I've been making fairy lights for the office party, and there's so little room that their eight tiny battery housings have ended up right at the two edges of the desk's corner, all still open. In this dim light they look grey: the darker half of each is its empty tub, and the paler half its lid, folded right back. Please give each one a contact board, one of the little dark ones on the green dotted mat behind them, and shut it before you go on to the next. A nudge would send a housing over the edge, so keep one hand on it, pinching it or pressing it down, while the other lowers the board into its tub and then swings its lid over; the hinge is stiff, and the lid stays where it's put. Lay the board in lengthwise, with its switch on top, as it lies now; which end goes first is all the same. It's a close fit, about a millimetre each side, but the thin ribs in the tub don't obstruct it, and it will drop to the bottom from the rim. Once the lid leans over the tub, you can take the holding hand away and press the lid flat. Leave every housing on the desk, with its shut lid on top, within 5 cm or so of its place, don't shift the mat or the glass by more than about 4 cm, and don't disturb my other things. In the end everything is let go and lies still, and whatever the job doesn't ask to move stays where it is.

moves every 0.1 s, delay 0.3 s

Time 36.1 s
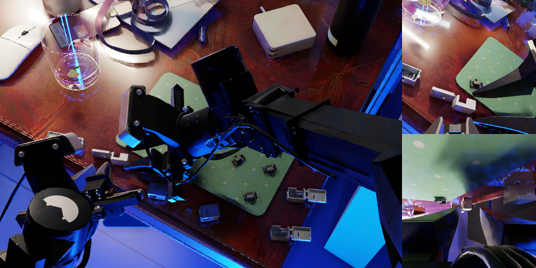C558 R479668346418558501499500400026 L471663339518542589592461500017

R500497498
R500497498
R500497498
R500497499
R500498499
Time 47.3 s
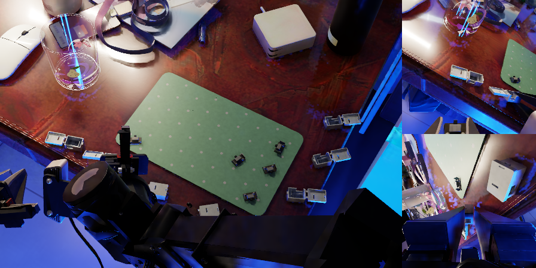C558 R475670346479555581493582443010 L445659334531543585591461487017

hold
hold
hold
hold
hold
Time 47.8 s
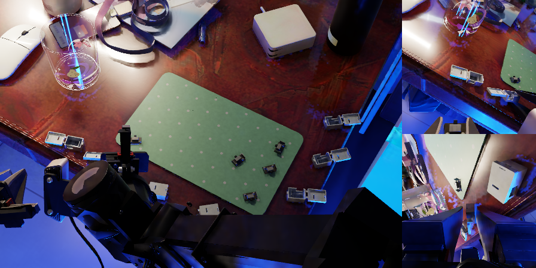C558 R476670347480555581492582443015 L445659334531543585591461487017

R501500498
R502499496
R504500494
R505498494
R505497494
R505497494
R503495494
R502492495
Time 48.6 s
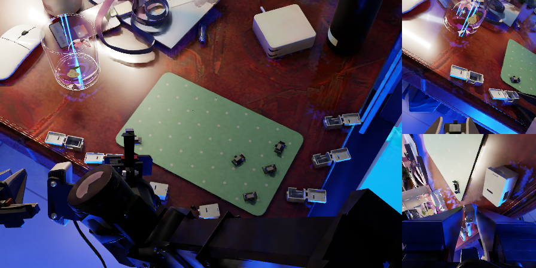C558 R477671345480555581493582443015 L445659334531543585591461487017

R502488497
R503487498
R502490498500500500505
R501493498500500500505
R501494500490497506506
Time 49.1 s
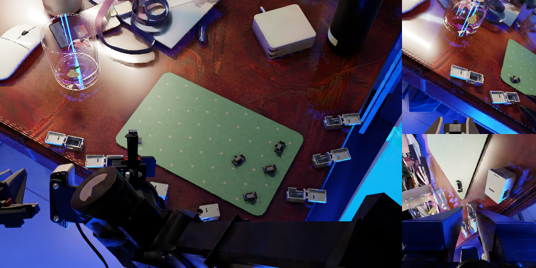C558 R478668344479555581493582443015 L445659334531543585591461487017

R501493500481493513500
R500492501476491518506
R497494499474490520500
R494498496473489520505
R494500495473489519500
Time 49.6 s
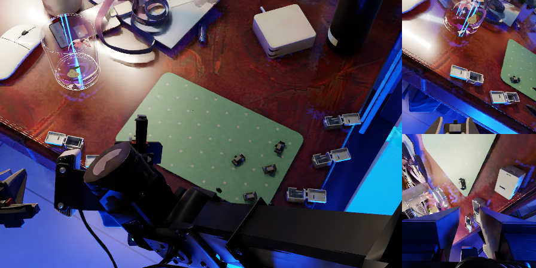C558 R479665345469563572488572432024 L445659334531543585591461487017

R494501495473488519500
R494504495472488519500
R495508493474489518500
R496507492476490516500
R496503492482492512500
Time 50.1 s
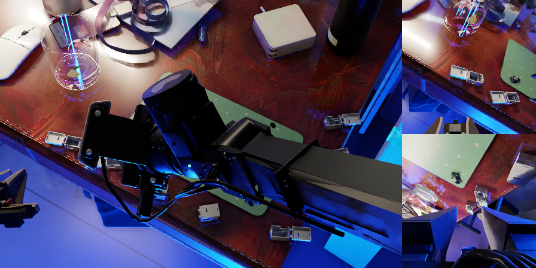C558 R477663347439570538482534408030 L445659334531543585591461487017

R497501492486493509500
R498500492491496506500
R499500493495497503500
R498499494497498501500
R498499494
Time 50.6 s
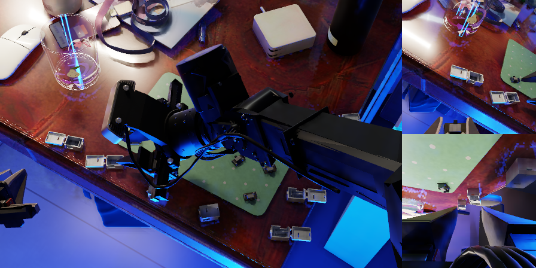C558 R477666347423563512488504401030 L445659334531543585591461487017

R499500494
R499500494
R499500495
R499500497
hold
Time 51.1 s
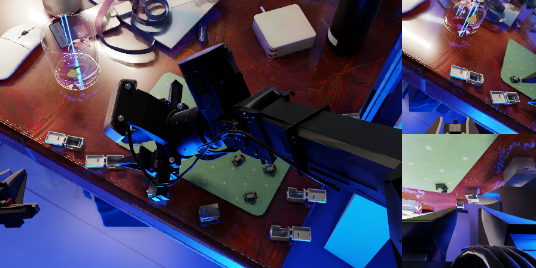C558 R477666346422562510489502401030 L445659334531543585591461487017

hold
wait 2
R502500502500496502500 L503494501
R503500504501492504500 L505487502
R501505503501491504500 L514489506499497501500
R499509502501493503500 L523496509498495501500
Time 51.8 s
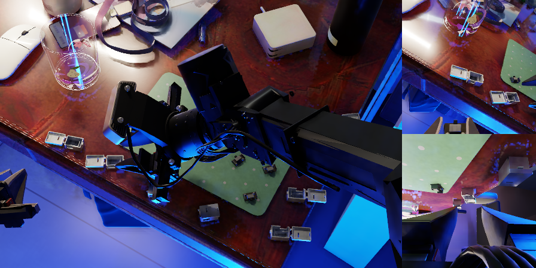C558 R476666345422562508490500400030 L445659335531543585591461487017

R497512499500495502500 L535501514497492502500
R498511500501496502500 L542501518498490502500
R499508502502498502500 L537508517499490502500
R499505502 L528515515499491501500
R500503502 L519519511500493500500
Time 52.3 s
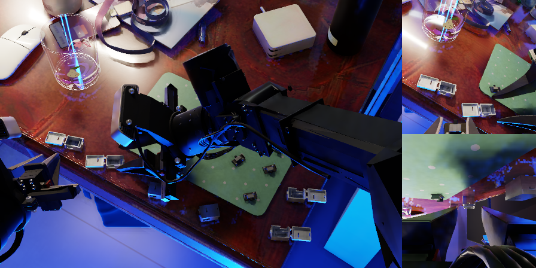C558 R476669346419558499500499400030 L459655339527545585592462491017

R501502501 L514517509501494500500
L509514506501496500500
L504510505501497500500
L501507503502497500500
L500505502
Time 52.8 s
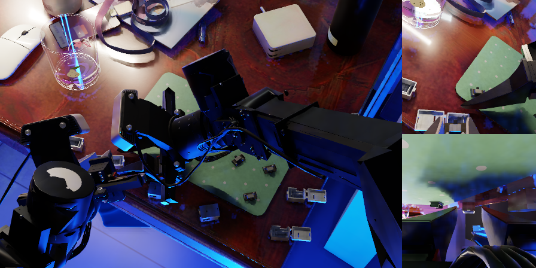C558 R476671346418557499502500400030 L472664344518548586593464500017

L499502501
L497501501
L497500500
L497501500
L497501500
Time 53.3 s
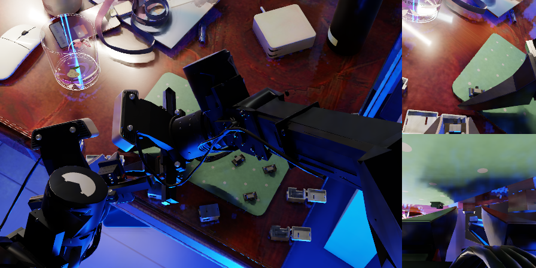C558 R476671346418557499502501400030 L473667345517546587593464501017

L497501499
L497501499
hold
hold
hold
R500500500500500500479 L501500504
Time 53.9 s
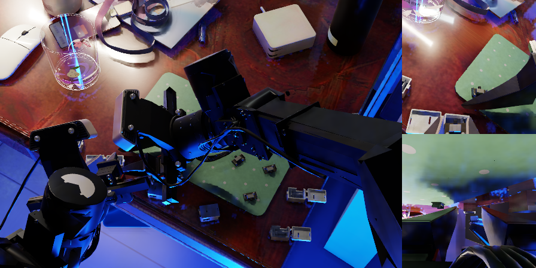C558 R476671346418557499502501400030 L473667345516546587593464502017

R500500500500500500478 L503500507
R500500500499500500489 L503500506500501500500
R500500500500500500494 L502502504
R500500500500500500494 L502504502
R500500501500500499494 L503503501
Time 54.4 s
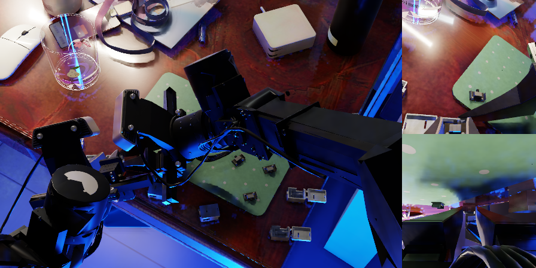C558 R476671346418557499502501400015 L473667346516546587593464502017

L503501500
L502500500
L502500500
L502501500
L502501500
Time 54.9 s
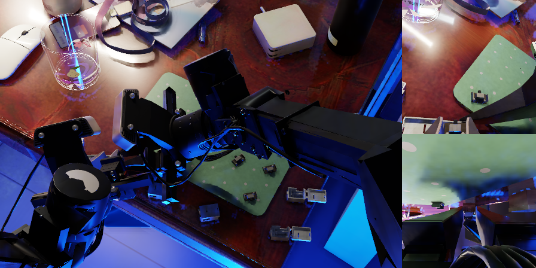C558 R476671346418557499502501400015 L473668347516546587593464502017

hold
hold
hold
hold
L501497500
L502495500500499500500
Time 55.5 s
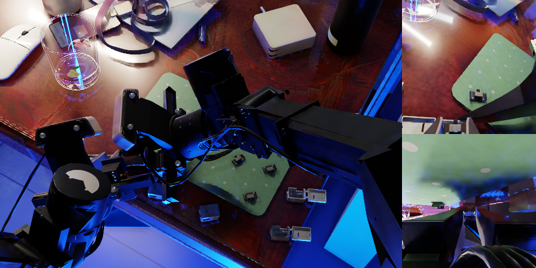C558 R476671346418557499502501400015 L474668347517546587593464501017

L501498500499498500500
L499502500499497500500
L498503499
L498502499
L498501500
L498501500
L498501500
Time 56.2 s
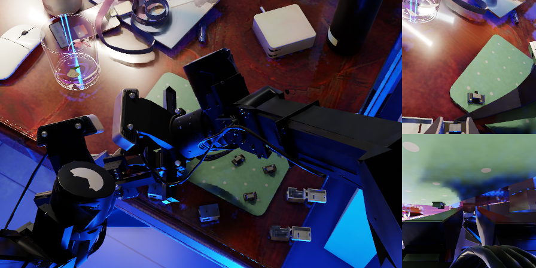C558 R476671346418557499502501400015 L474668347516547587593464502017

L498501500
hold
hold
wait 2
L500499500500500500514
L500497500500500500506
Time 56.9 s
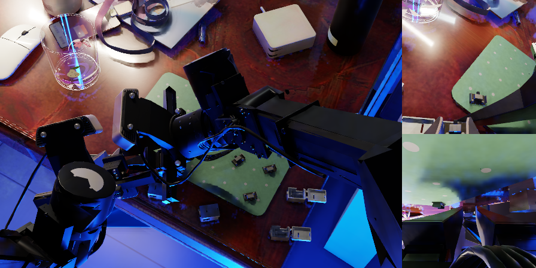C558 R476671346418557499502501400015 L474668347515547587593464503017

L495496500
L490494501
L480497497495506496485
L471501493489513492485
L476504492489513492485
